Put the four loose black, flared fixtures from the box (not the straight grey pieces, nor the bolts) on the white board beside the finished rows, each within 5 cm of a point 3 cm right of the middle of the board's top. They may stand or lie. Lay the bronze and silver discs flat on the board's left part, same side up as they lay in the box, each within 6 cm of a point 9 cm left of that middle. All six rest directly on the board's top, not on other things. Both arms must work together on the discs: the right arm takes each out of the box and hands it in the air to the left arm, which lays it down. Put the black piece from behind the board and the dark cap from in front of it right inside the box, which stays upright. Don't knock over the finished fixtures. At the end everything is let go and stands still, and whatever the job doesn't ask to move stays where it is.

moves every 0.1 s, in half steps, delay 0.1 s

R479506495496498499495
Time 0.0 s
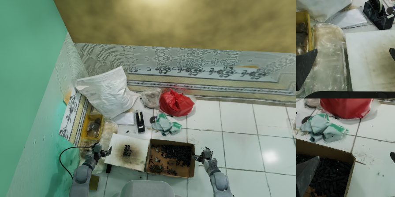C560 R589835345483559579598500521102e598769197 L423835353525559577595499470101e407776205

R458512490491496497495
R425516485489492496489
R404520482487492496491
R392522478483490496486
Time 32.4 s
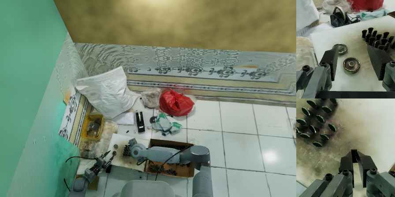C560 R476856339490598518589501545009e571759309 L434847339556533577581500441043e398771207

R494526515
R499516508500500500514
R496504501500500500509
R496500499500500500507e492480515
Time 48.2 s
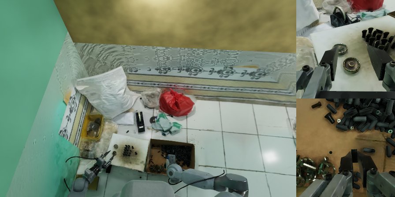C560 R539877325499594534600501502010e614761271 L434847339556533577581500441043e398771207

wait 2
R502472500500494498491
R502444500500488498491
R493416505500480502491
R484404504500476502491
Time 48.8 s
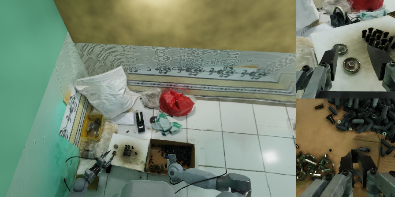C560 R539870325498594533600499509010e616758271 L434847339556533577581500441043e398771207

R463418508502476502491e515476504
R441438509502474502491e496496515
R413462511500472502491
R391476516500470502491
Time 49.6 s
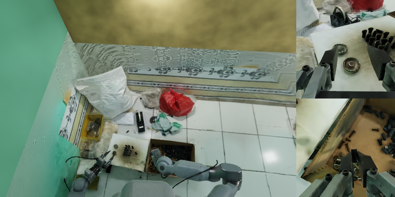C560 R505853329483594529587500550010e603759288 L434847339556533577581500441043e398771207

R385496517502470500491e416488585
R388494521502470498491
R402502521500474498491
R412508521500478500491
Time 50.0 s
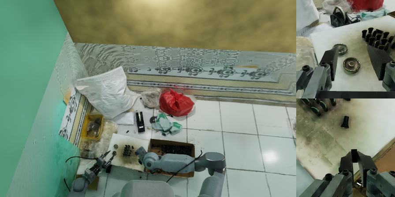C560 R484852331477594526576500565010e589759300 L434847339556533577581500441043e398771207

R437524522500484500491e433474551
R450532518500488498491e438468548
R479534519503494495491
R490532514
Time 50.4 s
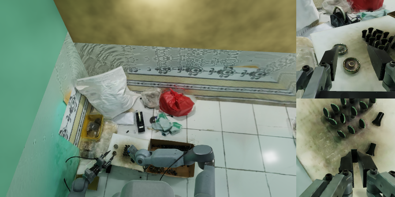C560 R471857335475594523568501573010e576756309 L434847339556533577581500441043e398771207

R499520506500500500514e483476521
R500508500498500500509e484462529
R503500504502498500506
hold
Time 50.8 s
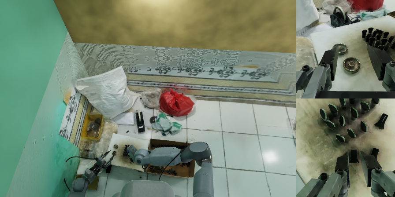C560 R470860336475594523568500573018e572752313 L434847339556533577581500441043e398771207

R499492496e492476515
R500482498e493466521
R502454498
R505436491
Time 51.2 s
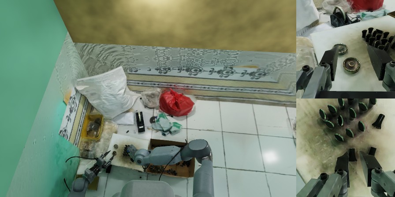C560 R471857336475594523568500573018e572748315 L434847339556533577581500441043e398771207

R503454495
R498482498e501484506
hold
hold
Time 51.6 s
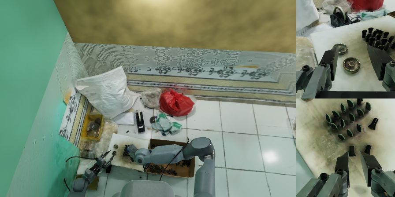C560 R472851335475594524568500573018e574744316 L434847339556533577581500441043e398771207

R497500496
hold
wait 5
R525502502500504498500
R549504505502508498500
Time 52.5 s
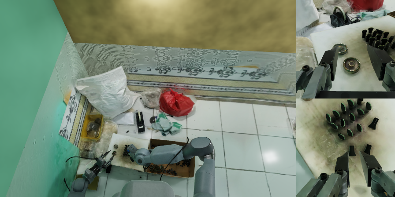C560 R472851334475594523568500573018e575743316 L434847339556533577581500441043e398771207

R586508509503512495500
R604510507503514493500e564478484
R616510507503516493500e570474479
R616508507503516493500
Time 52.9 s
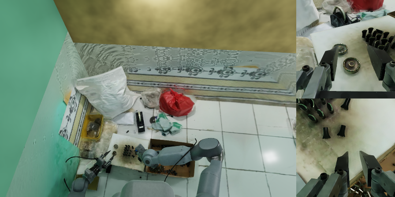C560 R491852336480594528575496566018e587740313 L434847339556533577581500441043e398771207

R616510505503516493500
R608510504503514495500
R608514506503514495505
R610516506503516495505
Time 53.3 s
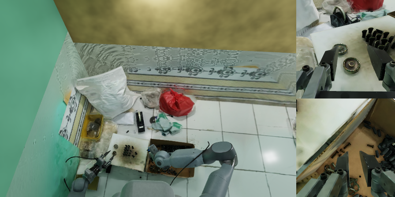C560 R511854338486594531581492558019e599737307 L434847339556533577581500441043e398771207

R589536503503516493500
R567558500503514493500
R538584498501512496500e494556477
R524598498501510496500e481570479
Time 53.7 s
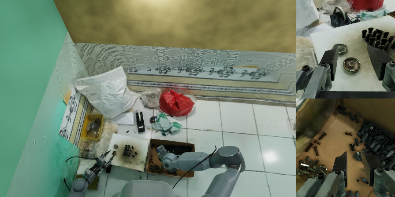C560 R527865339493593535586488549022e604740301 L434847339556533577581500441043e398771207

R510590499501508496500
R508578501502506498500
R507544503
R510518499
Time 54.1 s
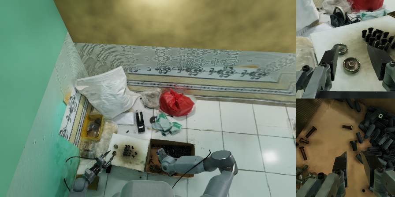C560 R528879338495593536588487545022e600750299 L434847339556533577581500441043e398771207

R505502503
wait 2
R501522510
R501542520
R505544518
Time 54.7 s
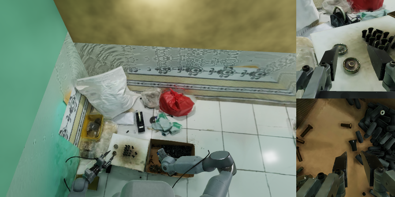C560 R528882339495593536588487545022e599751299 L434847339556533577581500441043e398771207

R508536515
R505522507500500498477
R504510501500500498477
R504504499500500498487
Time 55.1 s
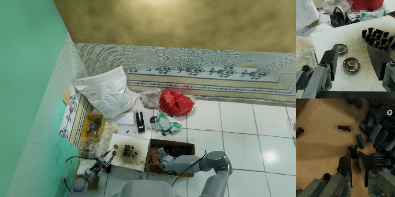C560 R528887342496593537588486545010e595754300 L434847339556533577581500441043e398771207

R504504497498500498490
R502502498498500500490
R502502498500500500490
R502490498
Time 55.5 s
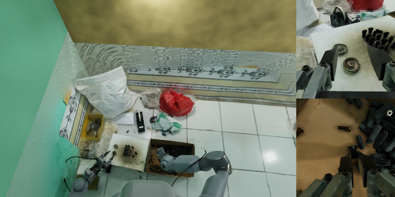C560 R528887342496593536588486545010e595754300 L434847339556533577581500441043e398771207

R504478497
R506452487
R507430477e546476481
R499452482e532488483
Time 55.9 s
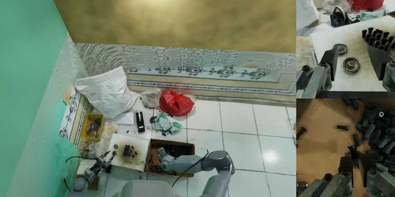C560 R530879340497593536588485545010e599751299 L434847339556533577581500441043e398771207

R493484493
R499500496
hold
hold
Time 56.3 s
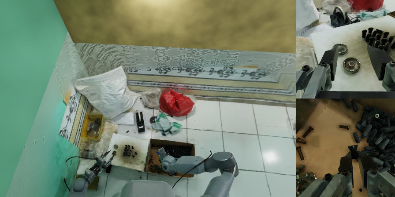C560 R529877339496593536588486545010e602750298 L434847339556533577581500441043e398771207

R502472498
R502444498498500502490
R493418505499500504490
R489410506499502504490
R460420506499500506490e512482500
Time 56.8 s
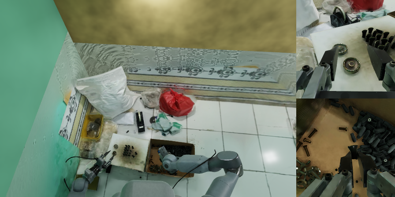C560 R529866339495594535588488545010e605745298 L434847339556533577581500441043e398771207

R441434509499500506490e493496509
R414460509497500507490
R401478511497498507490
R393488516499498506490
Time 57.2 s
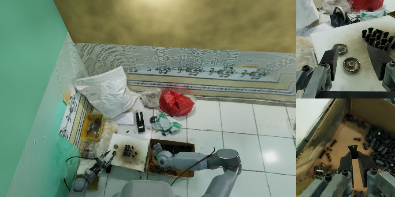C560 R515855340491594533589493545010e602744301 L434847339556533577581500441043e398771207

R393492518499500504490
R393494514499502504490
R399494515499502504490
R405504516497500505490
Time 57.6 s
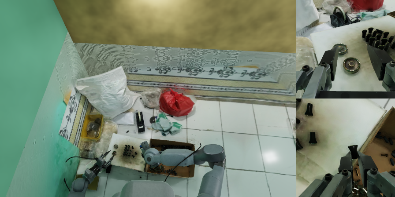C560 R493853342487594532589497546010e587750308 L434847339556533577581500441043e398771207

R412510519499500504490
R438522519
R458530516498502502490
R482532517
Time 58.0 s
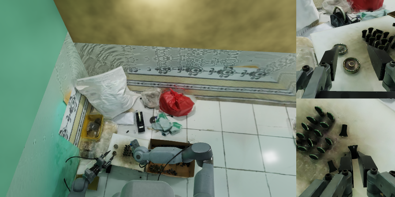C560 R476855345484594530589500546010e573754311 L434847339556533577581500441043e398771207

R496532515
R501520508500500498514
R502510502500500498509
R500502500500500500506
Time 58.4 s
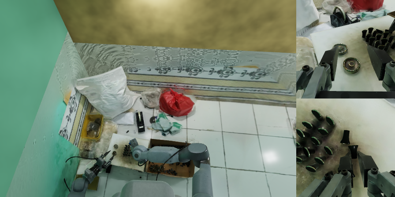C560 R474859347484594530589500546018e570755311 L434847339556533577581500441043e398771207

hold
R502494498
R503484495
R505458495
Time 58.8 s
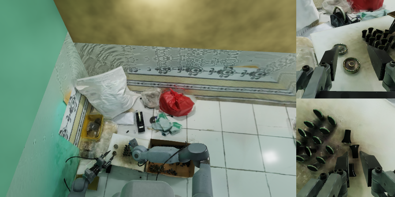C560 R474859346484594530589500546019e570755311 L434847339556533577581500441043e398771207

R507436495
R502454498
R500484498
hold
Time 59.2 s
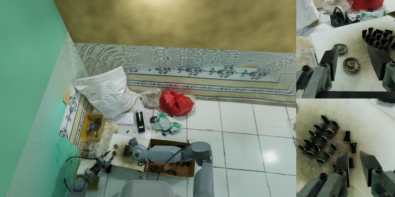C560 R475850346484594530589500546019e573752312 L434847339556533577581500441043e398771207

R504502501
R504502501
R504502501
R504502501
R504502501
R504502501
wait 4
R504500475498506498500 L513500520494496503500
R511500450494510499500 L525502543489494506500
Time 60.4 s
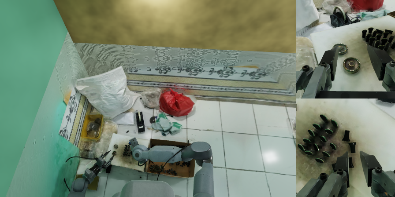C560 R476850345485594530589500545019e573753312 L434848339555534576581500442043e399771207

R509500412490514500500 L545490568486494504500
R513498397490518498500 L551490581485494506500
R510498381488520498504 L561486594483492509493
R514496379488520498500e507546463 L566488601481492509493
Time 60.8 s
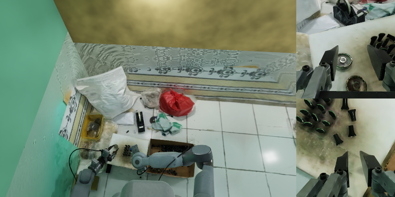C560 R480851326492596525595499531019e575758307 L442849354546549574585497448042e401777217

R513500385488518500505e505542465 L568484601483492507492
R510504391488518500500 L561486598483492507495
R509526412492514499500 L558490588481492507494
R505548422496510501500 L551490583481492509500
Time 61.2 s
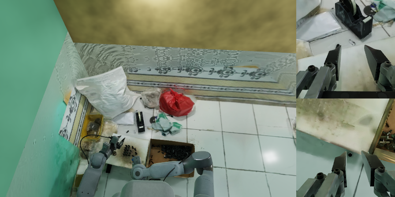C560 R484852308496598520598500519024e575765302 L452849371539561569589495454034e406784231

R502576449504506501500 L535492557485492506500
R500594470512502502500e484532472 L521494535487494506500
R502594484518500501500e483532470 L511502521487494506500e478490554
R501584492522498501500 L513498522489494506500e415450580
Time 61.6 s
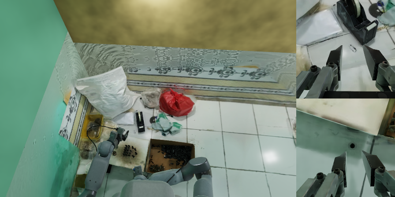C560 R484867300496596526599500515024e574772295 L458848381532571563591494460031e410788247

R501570492516500502500 L504502512487496508500
R501560492510500502500 L501504504485498510500
R498532500506500501500e500522470 L504504501485498508500e441438580
R498510498e504516475 L501502504487498510500
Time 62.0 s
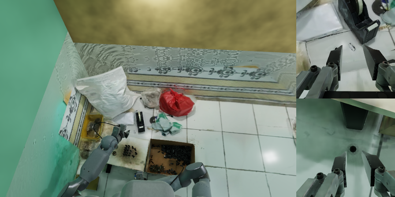C560 R484881299494593537599500517024e571777289 L459848383526579555594493465031e395776264

L499502504485496510500
L500502502485494508500e477444576
L495498507485494510500
L494502503485494510500
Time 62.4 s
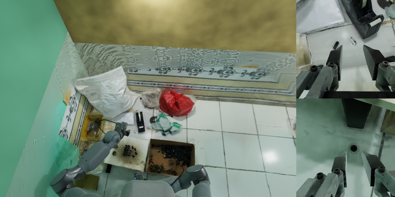C560 R484881299494593537599500516024e571779287 L460849383520585548595494470031e390766278

L497500505479492511500
Re506508485 L497502505473490512500e512422605
Re507510481 L494498513472488516500
L492500511472488518500
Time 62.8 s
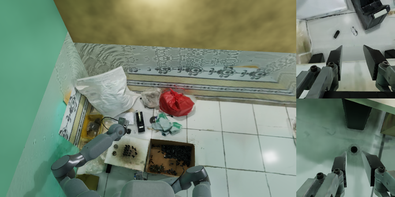C560 R484881299494593537599500516024e572780286 L460849382511594533598496478031e391755293

L496498511485494510500e528446565
L488498512497500507500e508472525
L492502501
hold
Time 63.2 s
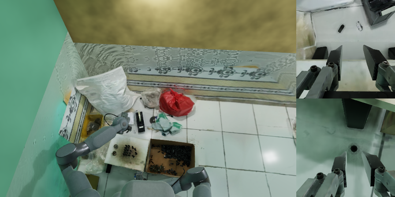C560 R484881299494593537599500516024e572780285 L459849383504597524598500482031e396746305

hold
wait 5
R503520504
R503542510
R503544510
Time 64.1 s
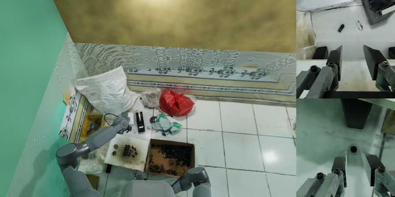C560 R484884300494593537599500516024e572781284 L459849383504597523598500482031e396746305

R499536506e494514477
R496518501500500500476e500514476
R497506496498502500476
R498500500500500502485
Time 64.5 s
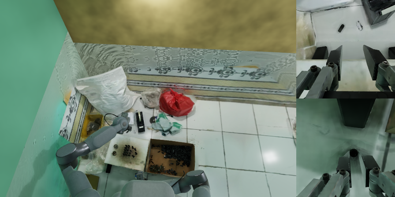C560 R485889301495593537599500516013e571783281 L459849383504597523598500482031e396746305

R498500500500500502489
R498500498500500500489
R496498499500500500489
R496486499e506504489
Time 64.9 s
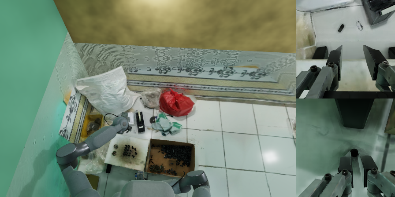C560 R485889301495593537599500515011e572783280 L459849383504597523598500482031e396746305

R496476499e512504488
R494450489
R494428485
R488448490
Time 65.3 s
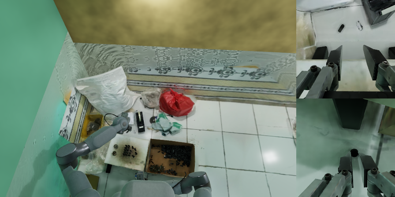C560 R486883300496593537599498515011e574783279 L459849383504597523598500482031e396746305

R490478498e507500493
R498496500e505504491
hold
hold
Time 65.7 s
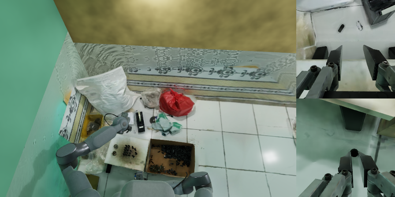C560 R485878299495593537599500515011e575783279 L459849383504597523598500482031e396745306

hold
R497474496490500500490 L497504507500504500500
R499450494482500499490 L496506511500510500500
R493420509480500499490 L492508513498514500500e507448533
R495408507480500499490 L490508516498516502500e512442537
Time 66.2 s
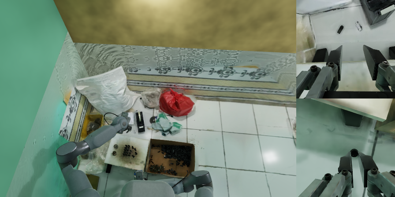C560 R485872297496596527599499515011e577781281 L459850384506597522597499477031e396742308

R501404522488500502490 L485508522499518504500
R513410530494500501490 L485510522498520502500
R536434549502500502490 L483510523498520502500
R552454563509500503490 L481510523499520504500e531456534
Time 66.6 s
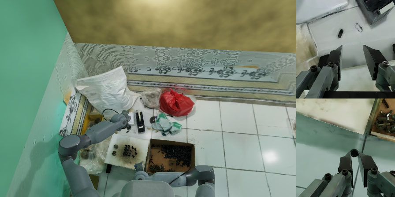C560 R488854303496598520599500516011e583775287 L458852388509598520592499462031e401732315

R579482567512502500490e577446517 L485512522499522504495e535462533
R581494571514502502490e582442508 L482510527499522504495
R594502571514502502490 L481516523498518502500
R593502569514502502490 L485520518498516502500
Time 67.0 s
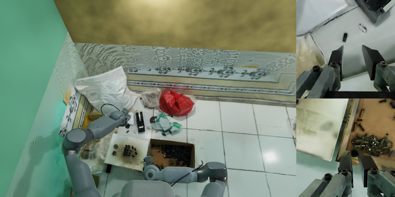C560 R503852315496596528599500514011e595767288 L456855392510598517586500449027e407727320

R580518561512502502490 L488524514498514502500e542486524
R567532553510502502490 L492528513498512502500e546486525
R548564537506502499490 L486536512499510504500
R530588528 L485546508500506502500
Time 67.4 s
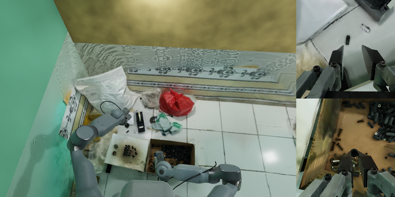C560 R518856328494593536599501513011e606760283 L456860394511598514580500440027e414726324

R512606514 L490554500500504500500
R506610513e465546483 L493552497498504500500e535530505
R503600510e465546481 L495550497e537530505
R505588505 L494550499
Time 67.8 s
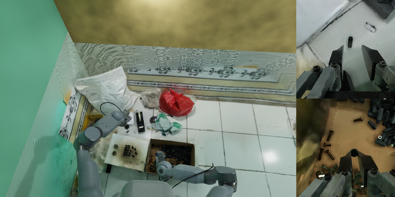C560 R519876331494593537599501513011e602766281 L455869395512598513578499437027e420732325

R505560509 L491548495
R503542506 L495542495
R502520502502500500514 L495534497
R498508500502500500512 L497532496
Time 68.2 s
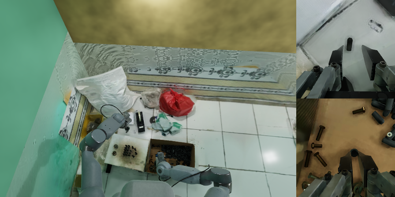C560 R520887333495593536599500513012e598770280 L454878394511599513578500437027e426739324

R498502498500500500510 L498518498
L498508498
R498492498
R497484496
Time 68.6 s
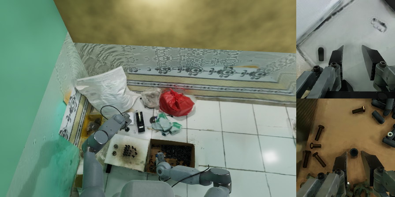C560 R520887332495593537599500513022e599770280 L454881394511599513578500437027e428742324

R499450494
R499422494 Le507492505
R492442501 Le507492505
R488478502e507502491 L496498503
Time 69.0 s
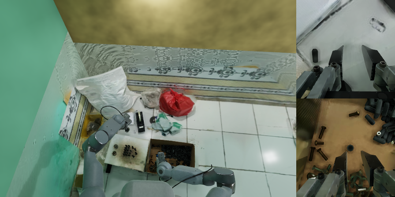C560 R520876331495593537599500513022e602768280 L454882393511599513578499437027e428741324

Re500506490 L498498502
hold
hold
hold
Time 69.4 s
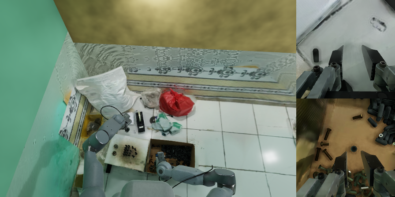C560 R520876331495593537599500513022e602768279 L454881393511599513578500437027e428741324

L485490506505504505500
L471484510509506509500
L451482513512510512500
L441484513512514514500
L444492515510512513500
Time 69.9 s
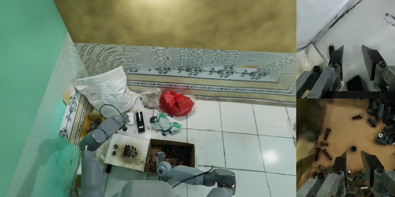C560 R520876331495593537599500513022e602768279 L447878397505598520574510433027e425737325

L450500516510510513500
L464512516507508509500
L475522510505506505500
L487516506
